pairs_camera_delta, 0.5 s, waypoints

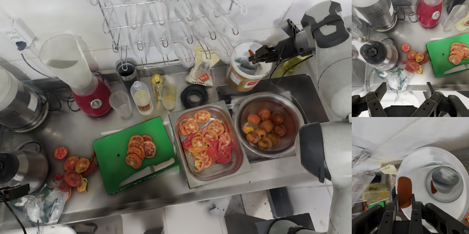R 330 -244 915, -67 12 73, 74 11 66, 28. L -463 206 607, -4 10 99, 99 -15 5, 88. Camera 1207, 0 -35 -94

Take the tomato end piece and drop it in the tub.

R: position x=+3 y=+5 z=+10 rotation rx=-1.6 ry=+1.4 rz=-0.9 grip=-1 | L: position x=+0 y=+0 z=+0 rotation rx=-0.1 ry=-0.2 rz=+0.3 grip=-1
